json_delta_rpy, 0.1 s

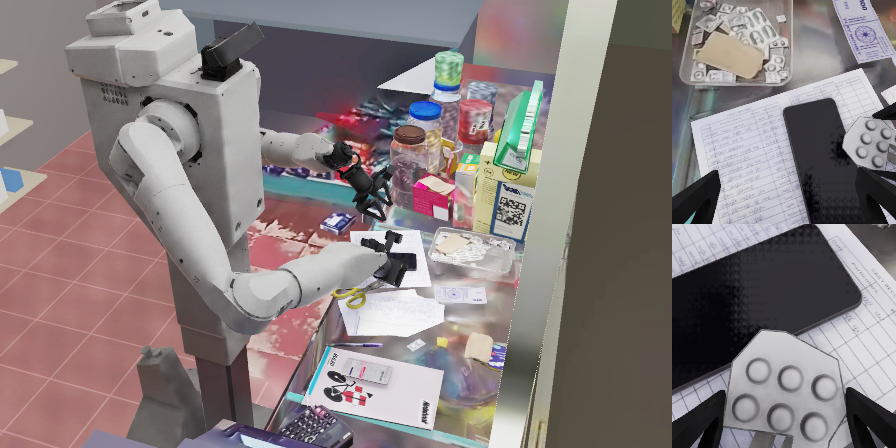R 476 158 17, 6 64 -77, 99 -13 -3, 72. L 420 279 146, 68 5 -73, 7 -100 0, 82. Base. Head 0 59. Camera 937 -1380 1284, -31 77 -56, 93 37 0

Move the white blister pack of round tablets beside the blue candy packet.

{"right": {"position": {"x": 2.1, "y": -0.4, "z": 1.2}, "rotation": {"roll": -0.3, "pitch": -0.2, "yaw": -0.1}, "grip": 0.76}}
